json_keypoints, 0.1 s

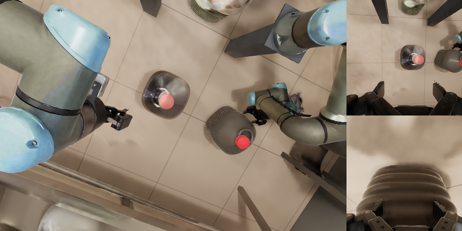R -376 -574 150, -51 24 -82, -41 -91 -2, 87. L -461 170 988, 0 -12 -99, 0 -99 12, 87. Camera -314 85 1531, -18 -14 -97, 43 -90 5
{"right": {"points": [-314.8, -603.6, 249.0, -354.4, -525.2, 151.1, -398.2, -623.3, 149.2]}, "left": {"points": [-460.3, 183.7, 1107.3, -460.6, 116.5, 994.4, -460.7, 222.8, 981.9]}}

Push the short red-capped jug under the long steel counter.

{"right": {"points": [-307.7, -606.7, 233.2, -347.6, -529.0, 134.9, -392.4, -626.8, 134.6]}, "left": {"points": [-460.3, 183.8, 1107.1, -460.5, 116.7, 994.2, -460.5, 223.0, 981.7]}}
